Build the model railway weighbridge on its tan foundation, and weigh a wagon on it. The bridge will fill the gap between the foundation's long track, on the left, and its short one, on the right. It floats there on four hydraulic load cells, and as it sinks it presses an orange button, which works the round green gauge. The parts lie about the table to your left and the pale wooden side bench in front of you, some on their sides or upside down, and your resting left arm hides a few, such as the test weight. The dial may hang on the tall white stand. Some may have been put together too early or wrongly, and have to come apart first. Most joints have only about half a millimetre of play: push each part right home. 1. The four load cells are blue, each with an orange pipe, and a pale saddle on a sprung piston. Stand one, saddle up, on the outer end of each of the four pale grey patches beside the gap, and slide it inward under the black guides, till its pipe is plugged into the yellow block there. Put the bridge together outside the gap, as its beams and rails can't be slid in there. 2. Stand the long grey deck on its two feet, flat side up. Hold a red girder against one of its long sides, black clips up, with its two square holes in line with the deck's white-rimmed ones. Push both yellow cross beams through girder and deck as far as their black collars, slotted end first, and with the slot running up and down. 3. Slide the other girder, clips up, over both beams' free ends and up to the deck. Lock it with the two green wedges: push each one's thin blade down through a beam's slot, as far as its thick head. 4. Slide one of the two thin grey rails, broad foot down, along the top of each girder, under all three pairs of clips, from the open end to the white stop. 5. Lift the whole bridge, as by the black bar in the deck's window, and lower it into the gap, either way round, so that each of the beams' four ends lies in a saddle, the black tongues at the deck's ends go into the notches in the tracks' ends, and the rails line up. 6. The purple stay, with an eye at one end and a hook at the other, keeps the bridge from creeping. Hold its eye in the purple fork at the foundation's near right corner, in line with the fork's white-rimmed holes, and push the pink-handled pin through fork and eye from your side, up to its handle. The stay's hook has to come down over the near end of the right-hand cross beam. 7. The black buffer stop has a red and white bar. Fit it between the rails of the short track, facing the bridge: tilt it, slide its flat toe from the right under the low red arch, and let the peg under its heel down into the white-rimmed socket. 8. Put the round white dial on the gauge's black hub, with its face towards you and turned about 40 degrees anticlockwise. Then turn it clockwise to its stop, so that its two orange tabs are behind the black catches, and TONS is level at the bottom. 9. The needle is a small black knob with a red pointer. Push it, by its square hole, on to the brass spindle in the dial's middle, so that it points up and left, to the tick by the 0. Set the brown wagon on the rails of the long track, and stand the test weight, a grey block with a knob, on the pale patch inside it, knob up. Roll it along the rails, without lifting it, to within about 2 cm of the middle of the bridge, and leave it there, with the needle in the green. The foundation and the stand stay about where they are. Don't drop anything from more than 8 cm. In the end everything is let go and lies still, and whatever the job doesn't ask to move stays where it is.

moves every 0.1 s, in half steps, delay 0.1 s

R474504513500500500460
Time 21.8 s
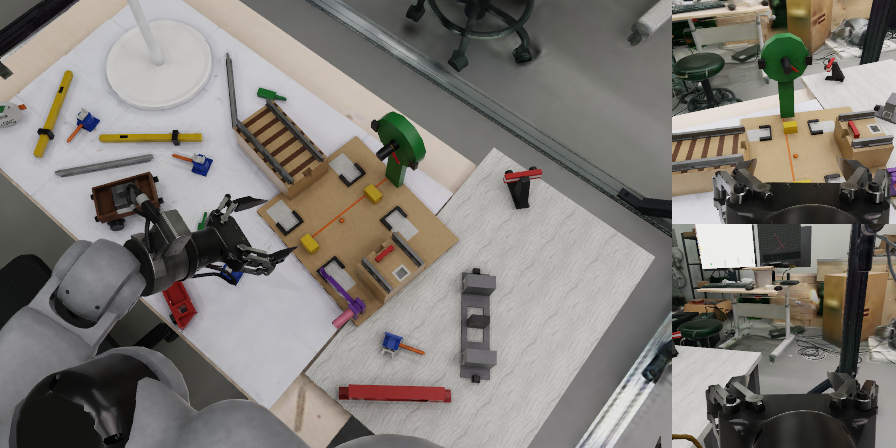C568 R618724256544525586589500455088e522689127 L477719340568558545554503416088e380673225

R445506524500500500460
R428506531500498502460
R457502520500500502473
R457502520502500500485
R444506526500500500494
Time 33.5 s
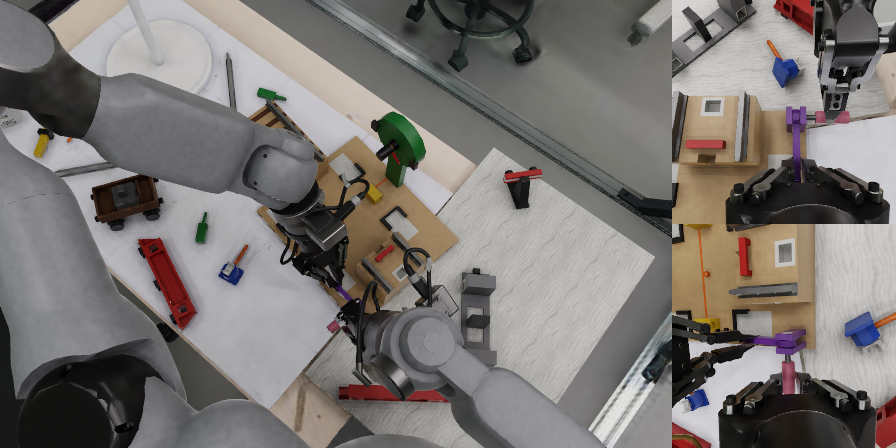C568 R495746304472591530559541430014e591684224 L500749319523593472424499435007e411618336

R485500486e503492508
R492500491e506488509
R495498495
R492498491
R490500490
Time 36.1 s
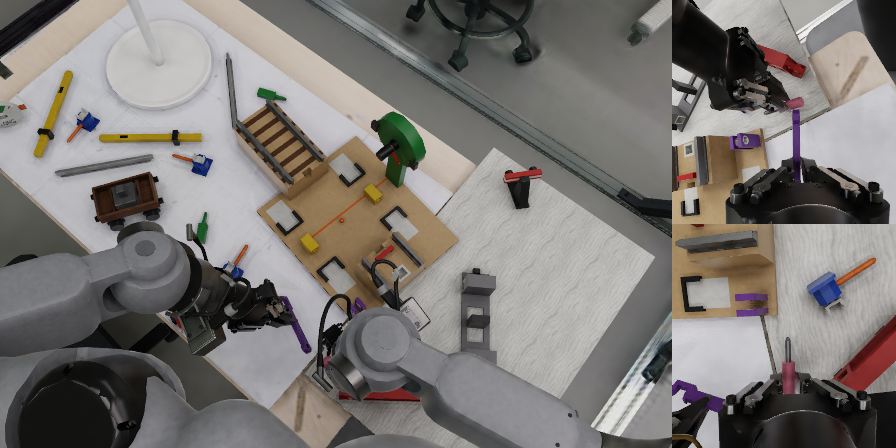C568 R493751291484598512562519424014e588678237 L482740303552586500422547460007e364647265

R502512498 L470524469507502491494
R502510498 L474530478503500495494
R500510498e501494506 L483528483507504493494
R502510498e499494506 L479532481503502495494
R504506501 L485528486504500497494
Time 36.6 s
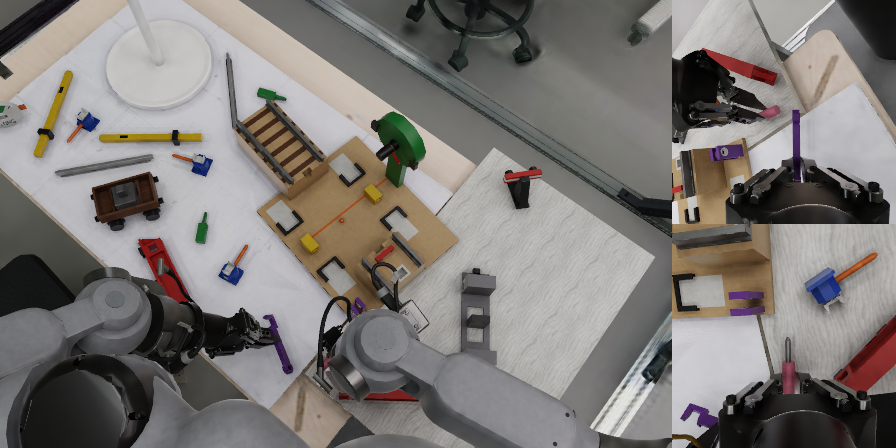C568 R493753290484598511561519423014e588678237 L476746297560580505425558469007e364642246

R502506500 L488524490504500497494
R502506500 L492520489
R502504500 L492518491500502500494
R500504500 L495512495
R500506500 L498510498
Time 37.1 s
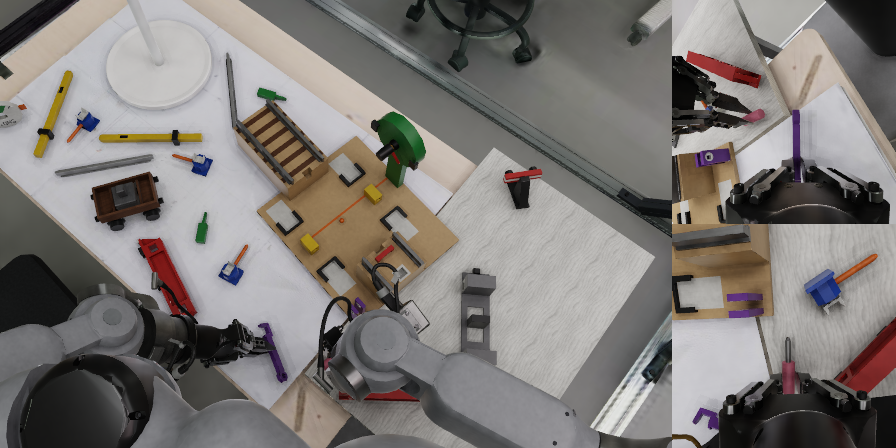C568 R493754291484598512561519423014e588677237 L473750295561579507426560471007e364642244

R500506500 L500512498
R500506500 L502514498
R500504498 L500512498
L500506500
hold
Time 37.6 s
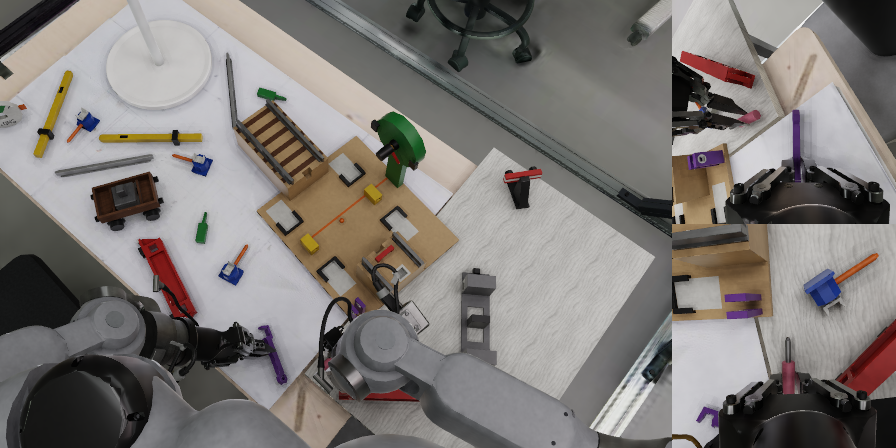C568 R493755291484598512561519423014e588678237 L473753294561579506426560471007e364643244

hold
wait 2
R500502500500500498514 L500502500502500498514
R500502500500500498508 L500502500502500498509
L498502498500498500506
hold
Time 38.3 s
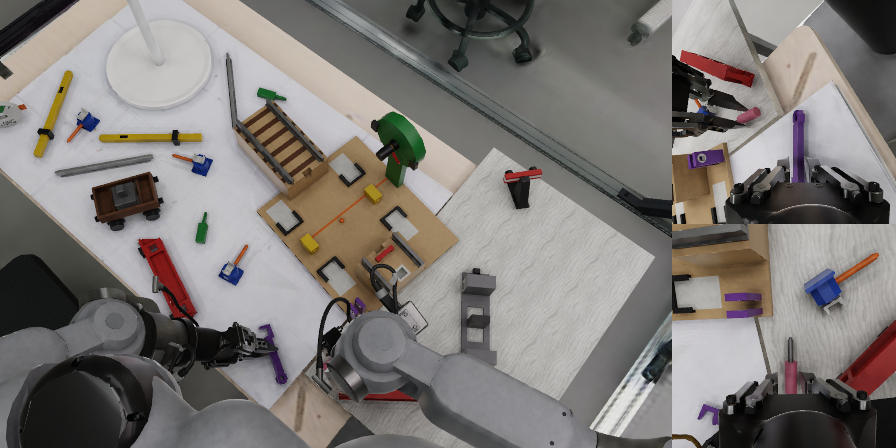C568 R493755291485598512561519423023e588678237 L473753294562578507426561471016e364643244

hold
hold
R502492500 L491498495
R504484497 L483498493
R504464501505498505500 L479486494
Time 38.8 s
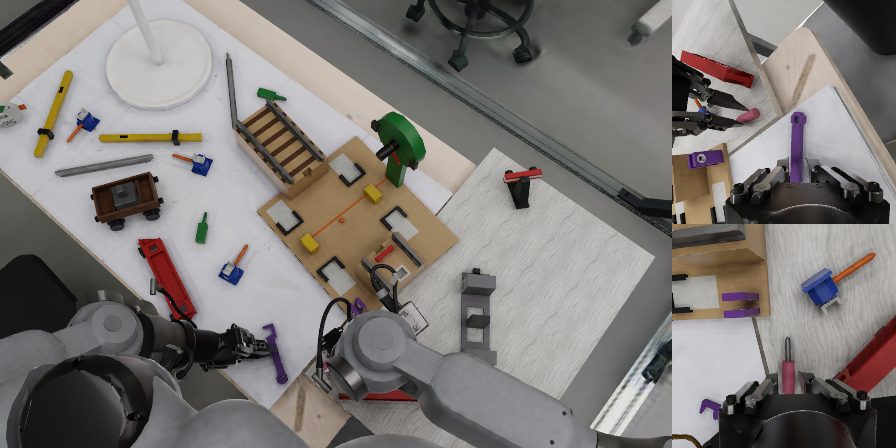C568 R494755290485598511561518423022e589677236 L472753294562578507426561471016e364642243

R504450501510500512500 L477474494
R506434501517500517500 L481450495
R504426499520500523500 L485432496
R500452500513500514500e522508448 L492454499
R498484498e501512482 L498484500
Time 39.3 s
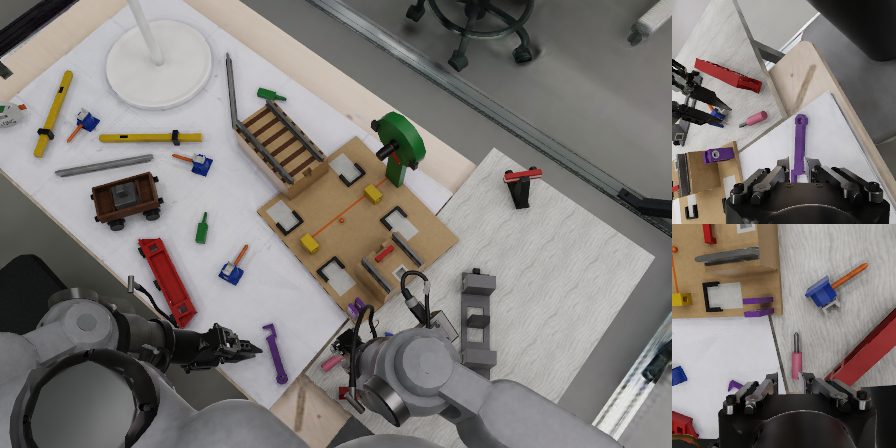C568 R495742290473594521558533425022e596675227 L468743292562578507426561471016e365631238

R494496499
R498494502
R498496502
R498496502
hold
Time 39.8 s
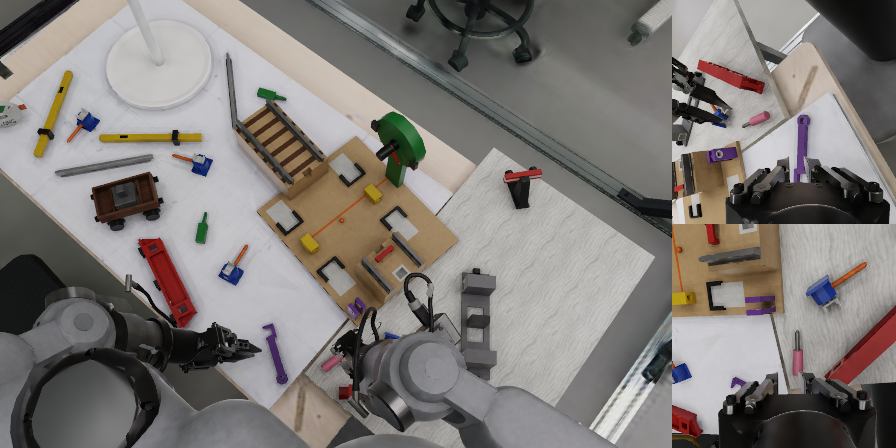C568 R495740290472594522558534426022e596677224 L468742292562578508426561471016e365630237

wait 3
R499496504502500502500e500502498
R495484519507500503500e495512493
R494470538511502506500e490524488
R493454554516504511500e484534480
R499442567520506513500e480542475
R513434577524510512500e474548468
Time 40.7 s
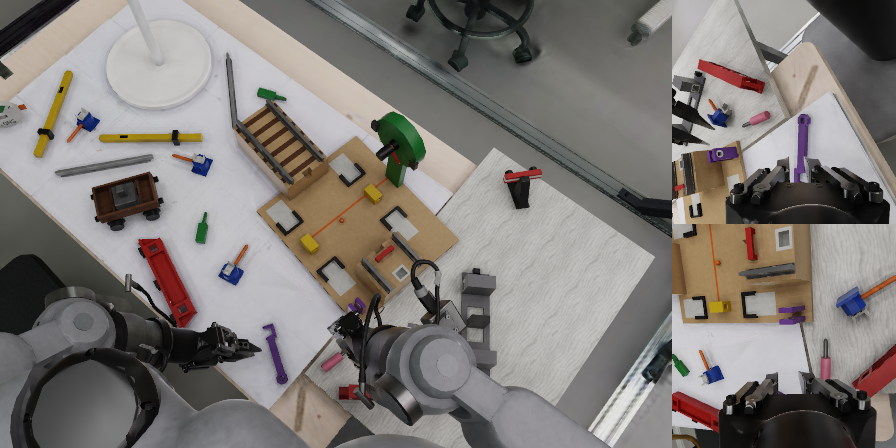C568 R494732299467589532554545429022e594682221 L468742292562578508426561471016e365630237

R533428584528514511500e469554461
R555426584528518509500e464556455
R584428579528522507500e459556450
R609436571525526504500e456556445
R635450556522532500500e454552443
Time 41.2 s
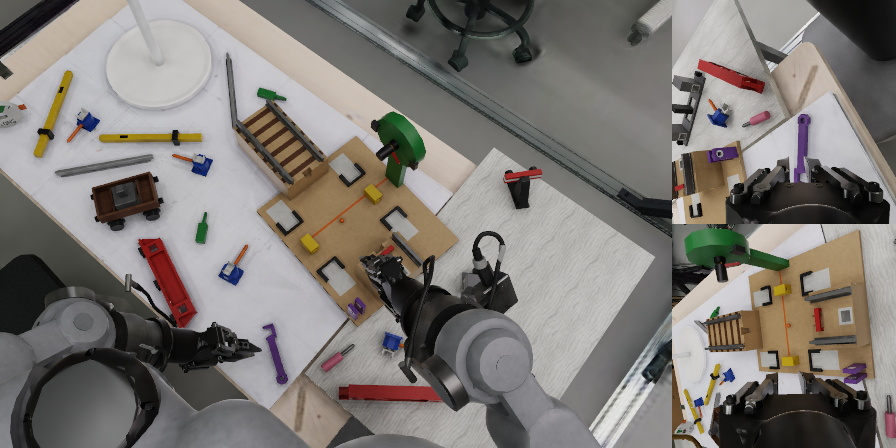C568 R508713322468574559540567437022e585696210 L468742292562578508426561471016e365630237

R655464539518534497500e451548439
R667482516513534496500e449544438
R676496494511536492500e448538436
R676510474505536491500e451532437
R669518457500534490500e456524445
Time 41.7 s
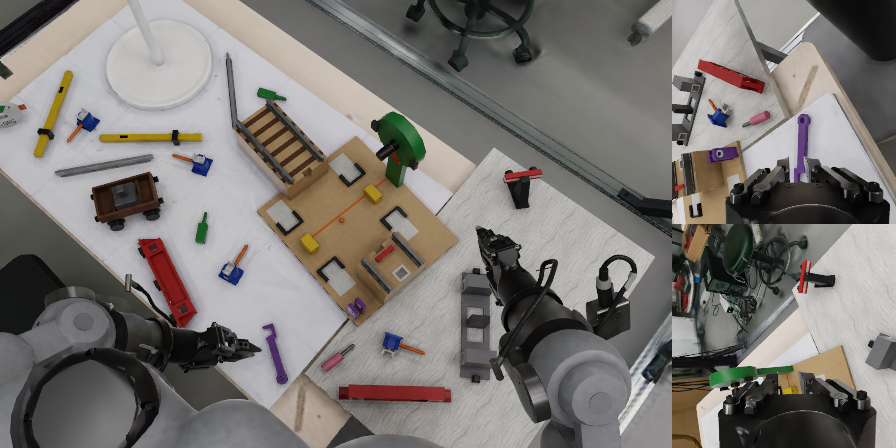C568 R551706328494566575525574438022e572707195 L468742292562578508426561471016e365630237

R655524445498532488500e459520448
R632528439494528489500e464514455
R606524441494522491500e472510464
R577518452495516495500e479506473
R544512470495510497500e489504484
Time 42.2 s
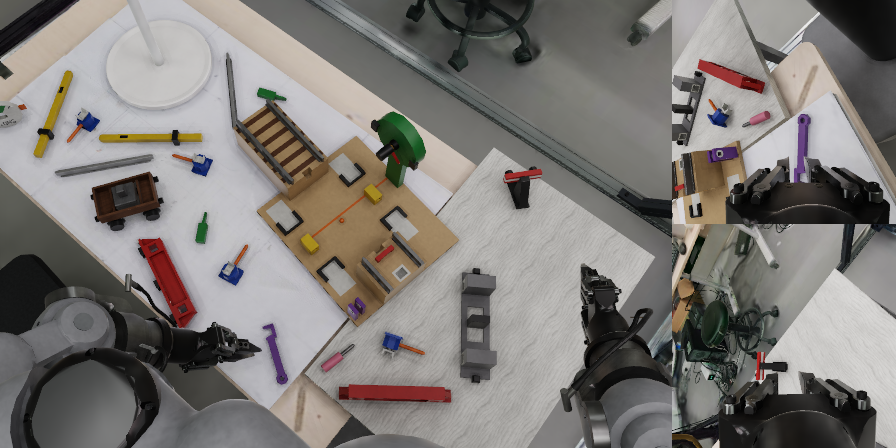C568 R587712315519567572516570431022e563711183 L468742292562578508426561471016e365630237

R518506489e497500494
R502502498
hold
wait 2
L502500500500502500500e497502509
L512500498500508498500e495506519
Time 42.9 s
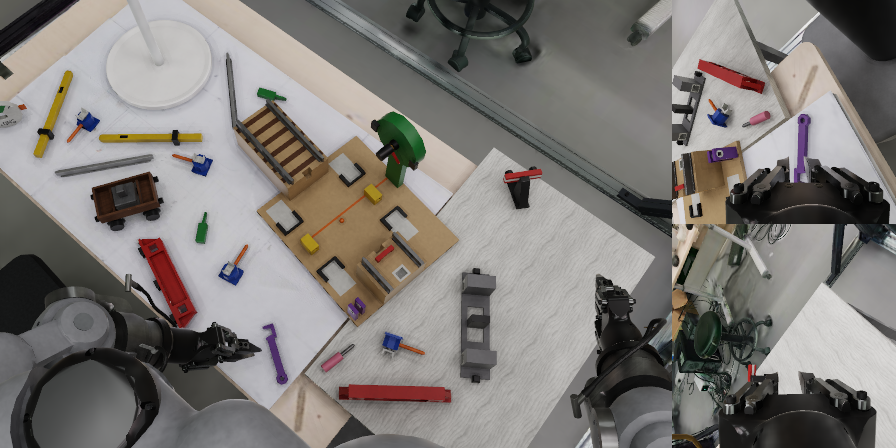C568 R590713312522568570515569429022e562712182 L468742292562578508426561471016e365630238

L528500495502514498500e492512536
L539498493505518495500e488518551
L551496487507526493500e489520565
L560494482507532493500e490526583
L567494476509536492500e492528599
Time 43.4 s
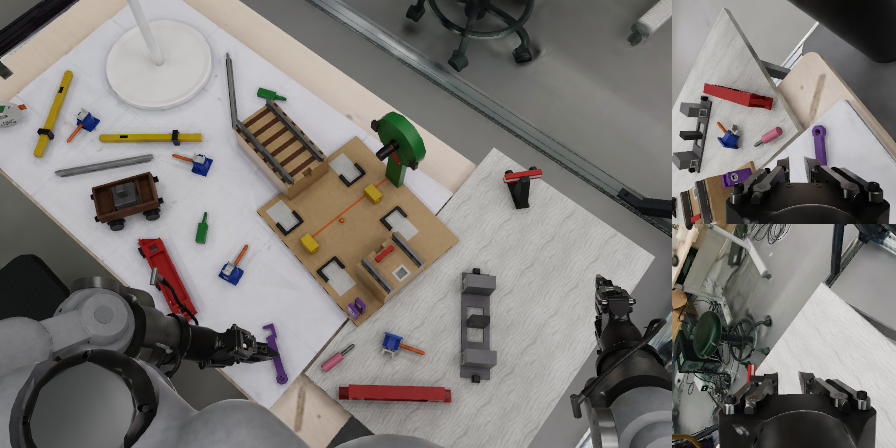C568 R590713312522568570515569429022e562712182 L477741289565576499425564486016e363633250

L568492470509542490500e501526611
L565490465510546490500e509522622
L557494464515550493500e518514631
L550496461515552493500e530508639
L542494458517556493500e545498643
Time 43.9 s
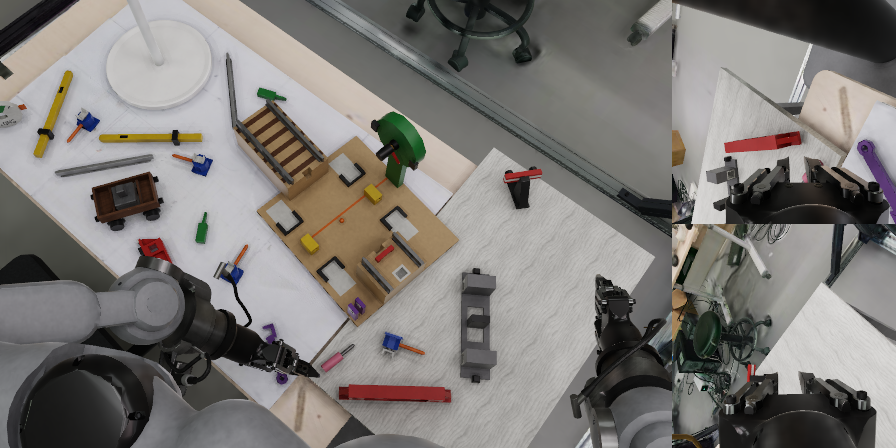C568 R590713312522568570515569429022e562712182 L492739280566572480431569522016e366637279

L526500461520558497500e557484642
L515504467522558500500e571472640
L500508474523560502500e583458632
L485510482525562504500e596442622
L472514493525560506500e603434604
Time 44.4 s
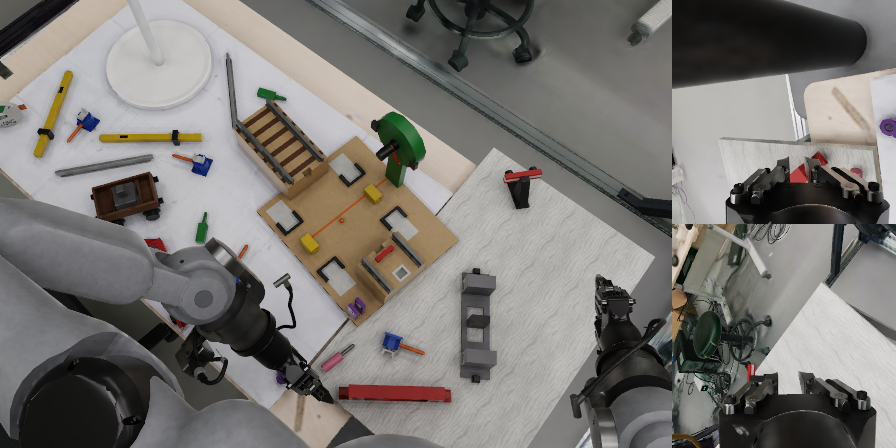C568 R590713312522568570515569429022e562712182 L495740271551577462456561566016e383630314

L456516518530560509500e611414591
L447516533530558511500e618404573
L441514547531556513500e621400553
L436510564531552517500e619396532
L434502578532550519500e618394514
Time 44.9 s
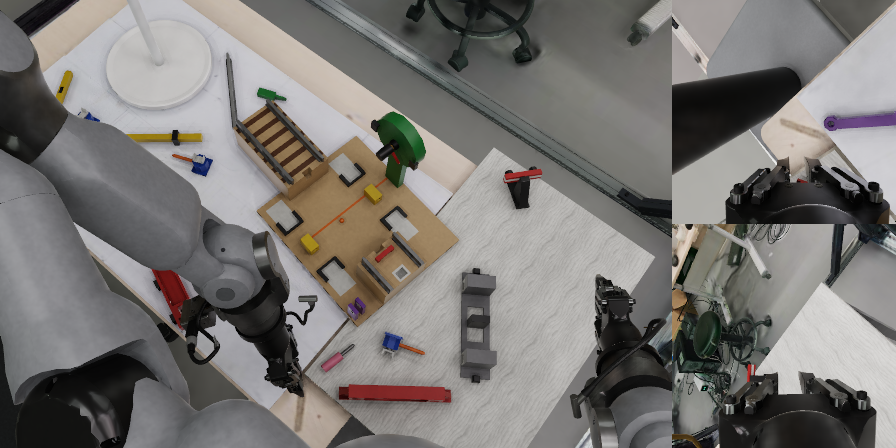C568 R590713312522568570515569429022e562712182 L482744276522591464494538592016e411609333

L434496590532546519500e613396495
L436488600532542521500e608400480
L439478604530536521500e600406467
L443470603530532521500e590412456
L448464602528530520500e581422452
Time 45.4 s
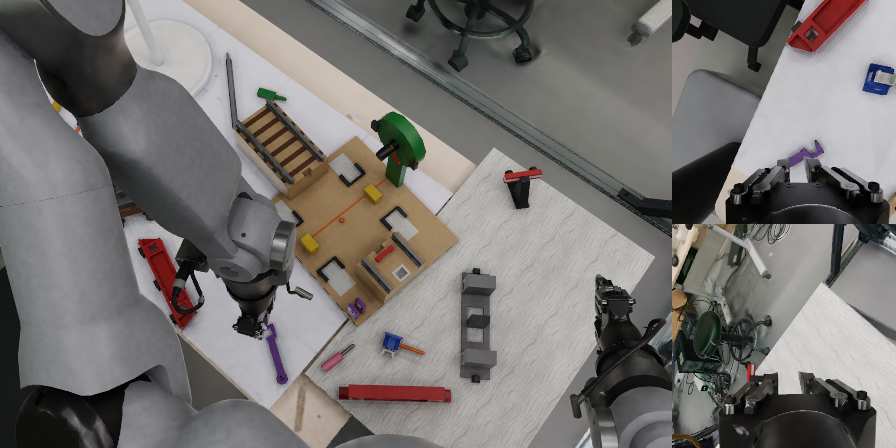C568 R590713312522568570515569429022e562712182 L465742300495599487527514595016e439584331

L455460593525526518500e572432449
L462458586523520516500e562444449
L470460572519516515500e551454453
L476466559516512511500e538466461
L483474545512510508500e527476469
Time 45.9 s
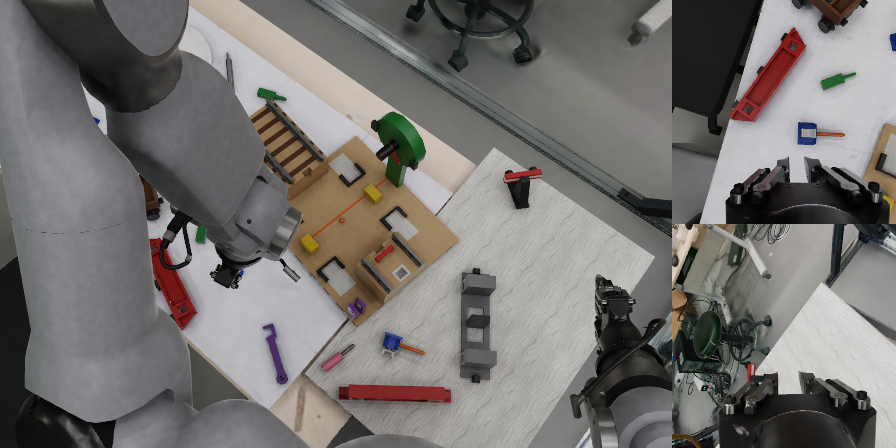C568 R590713312522568570515569429022e562712182 L454732321479597509544501590016e455569319

L490482526507506505500e515484481
L496492513e507492491
L497498505
hold
hold
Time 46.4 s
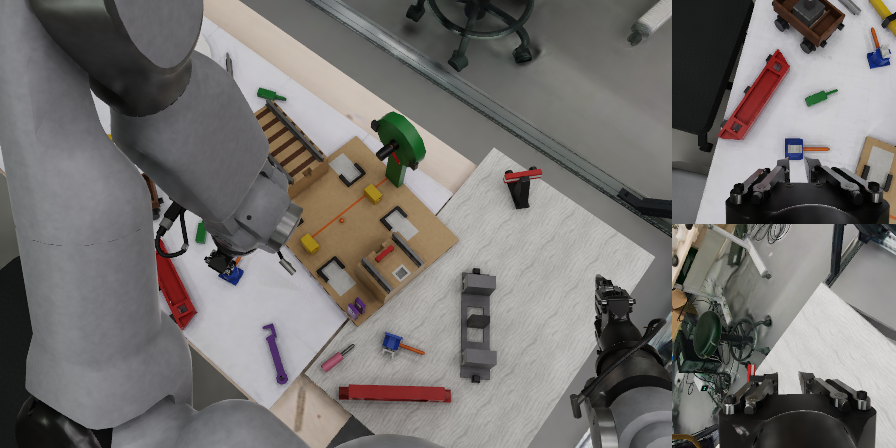C568 R590713312522568570515569429022e562712182 L453729325477596514547499588016e458567317

hold
L498528502500500500532
L498558502500500500532
L497562496498500500522
L496548499498500500505
L494540503
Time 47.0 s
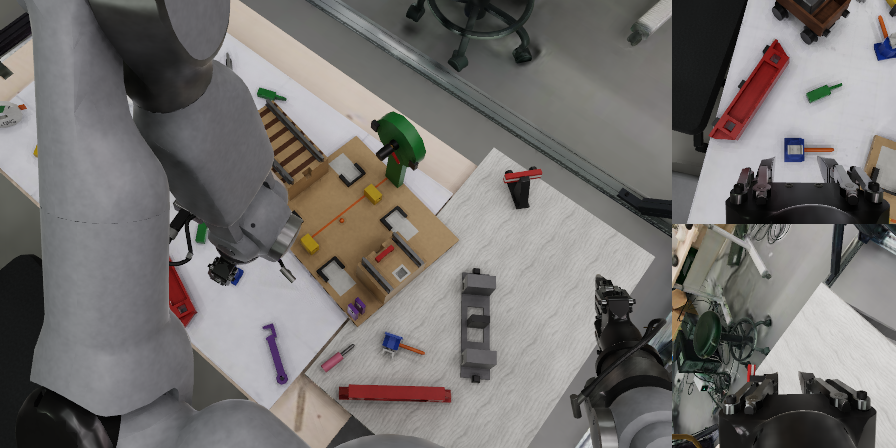C568 R590713312522568570515569429022e562712182 L452739326477596514548498588047e461575324

L494534503
L494528503
L496524503
L497522505
L498518502
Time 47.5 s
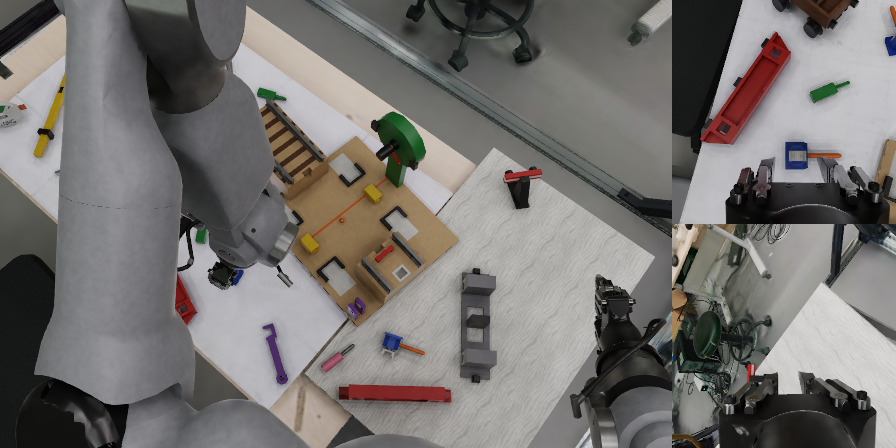C568 R590713312522568570515569429022e562712182 L450746326477596514547499588047e463583330

L498516502
L500514502
L500512502
L501512504
L501514504
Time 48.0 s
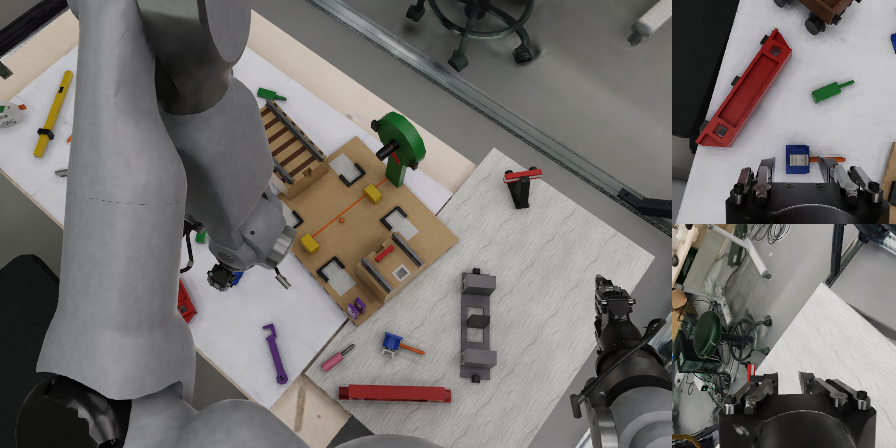C568 R590713312522568570515569429022e562712182 L449750327477596514547499588047e463587333

L500510502
L502504502
hold
L504500501500500500460
L502500502500500500460
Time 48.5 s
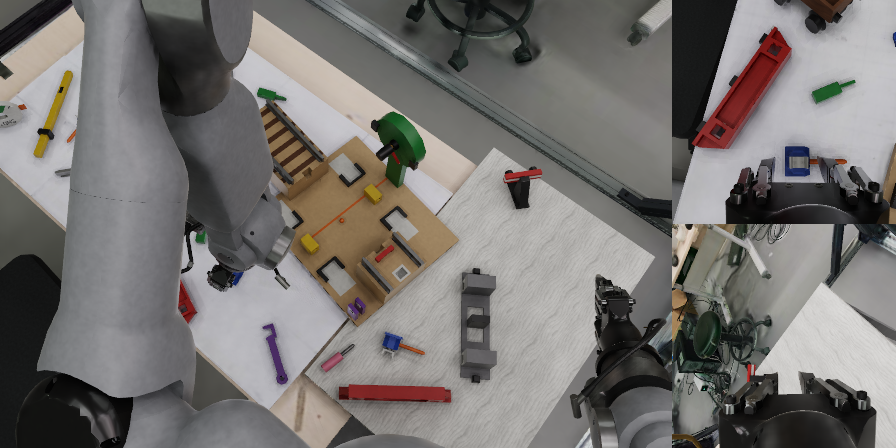C568 R590713312522568570515569429022e562712182 L449751327477596514547499588041e463588333

L502500502500500500466
L500500500500500500476
L500500500500500500476
L500500500500500500476
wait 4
L500470500
L502438500
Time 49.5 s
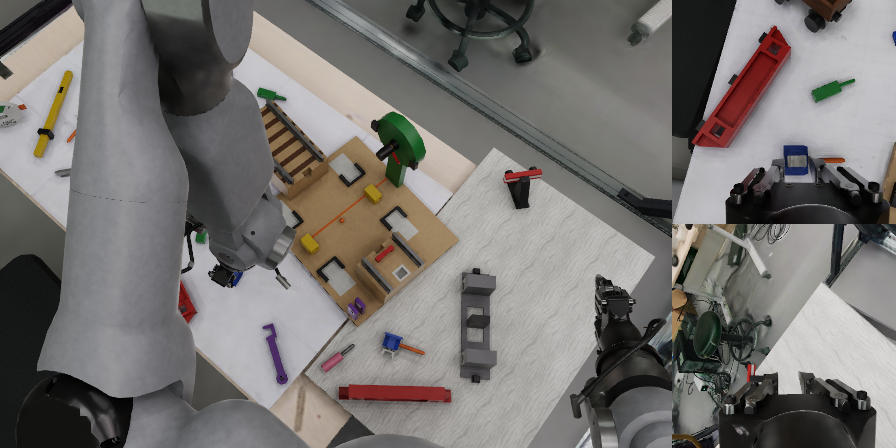C568 R590713312522568570515569429022e562712182 L449750327477596513547499588025e463587332

L506424499502486498490
L510424496501472496490
L511432496501466494490
L513440496503464493490
L513446494501462494490
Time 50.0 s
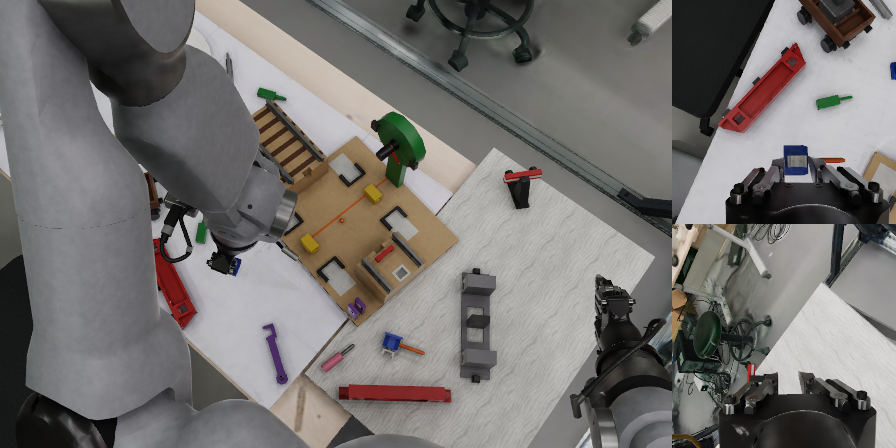C568 R590713312522568570515569429022e562712182 L452733326477597509529498596025e455570320

L513446494501464494490
L516450499501464494490e485460450
L518456499501464494490e498464452
L517460507503464495490
L517462505503464495490
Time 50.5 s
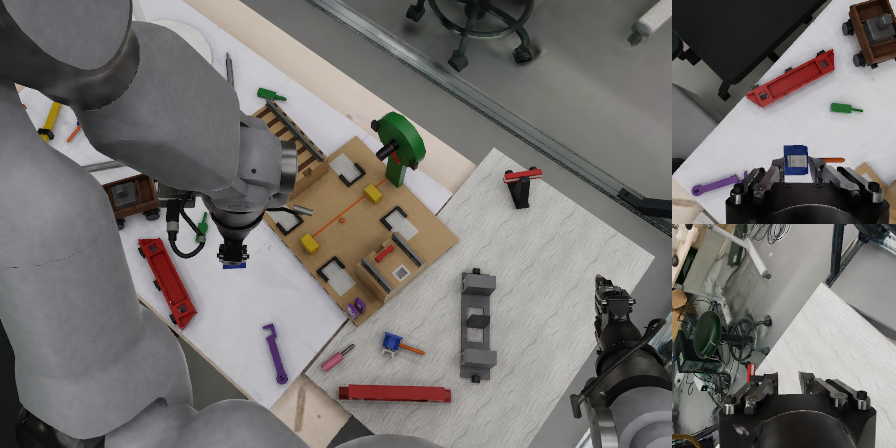C568 R590713312522568570515569429022e562712182 L457721323481598501494498600025e449560308

L521468506503464493490
L524472508503464493490e516480465
L524476510503464493490e527482467
L522478512503464493490
L524480512503464493490
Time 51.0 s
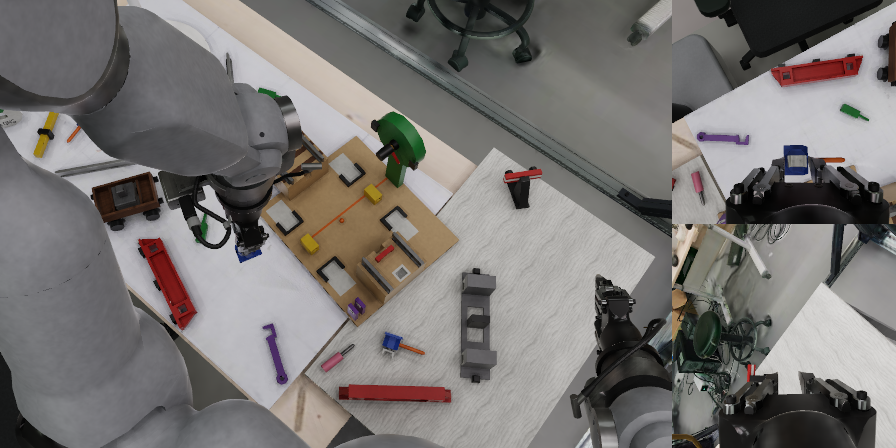C568 R590713312522568570515569429022e562712182 L464714324487599497460498592025e450556301

L523482516503464495490
L523486518503464495490
L523488518505464493490
L523490518505464493490
L526490522503464493490
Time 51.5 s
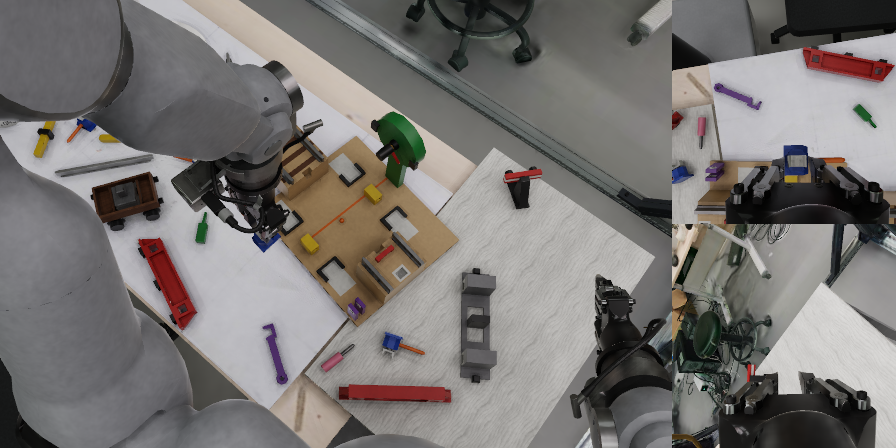C568 R590713312522568570515569429022e562712182 L472710327495600496432499573025e451554298

L524492524503464493490
L522496525503464495490
L520496525503466495490e495504507
L521496527505466495490e484504511
L527496526503464491490
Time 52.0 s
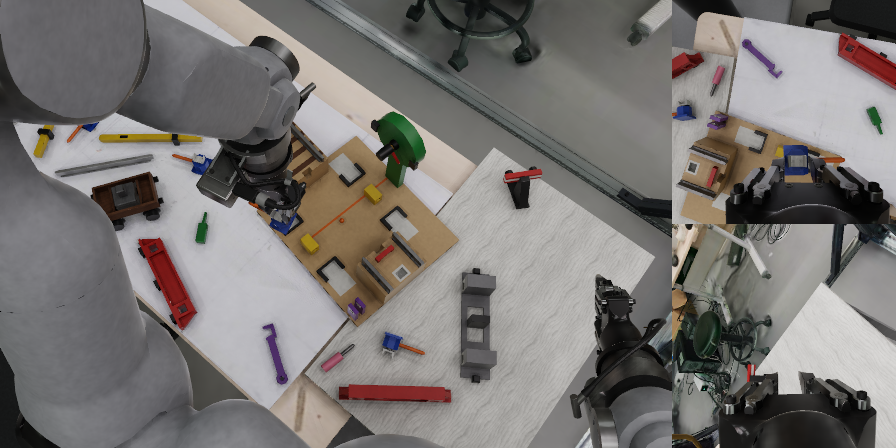C568 R590713312522568570515569429022e562712182 L479709334501600498411502546025e454554297

L527498528503464491490
L520500531503464495490
L518500532503464495490e482506515
L516500534503464495490e467508520
L525498530503464491490
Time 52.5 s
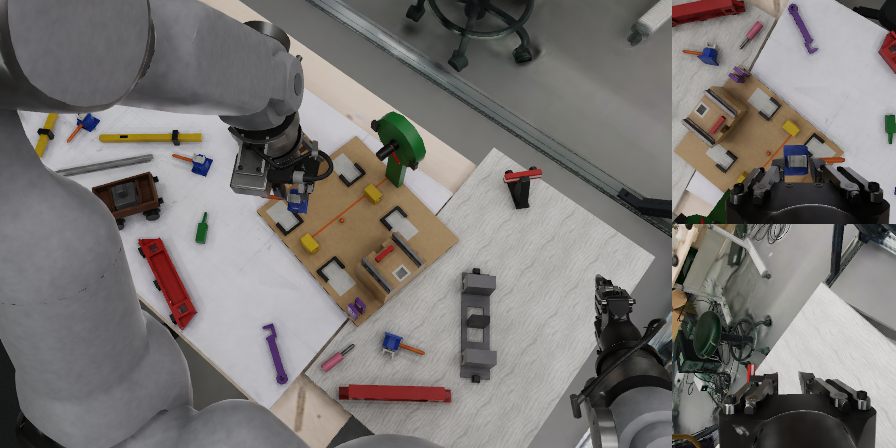C568 R590713312522568570515569429022e562712182 L485708342507600502401507513025e454555299

L522498533503466493490
L515500530503466495490e492506512
L512500533503464495490e482508515
L517500530501464492490
L516500532503464493490
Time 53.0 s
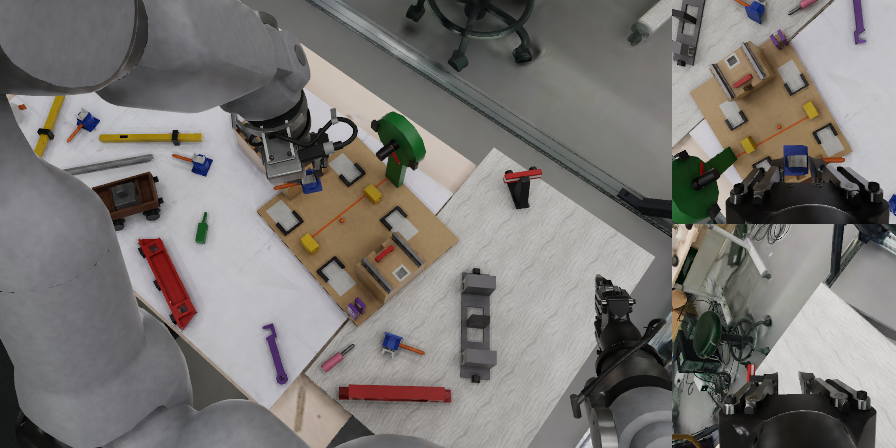C568 R590713312522568570515569429022e562712182 L490708350512599508403513479025e451557303

L512502533501464494490
L509502531501466494490e489510516
L508500533501464494490e485510517
L511502527499464494490
L509502529501466494490
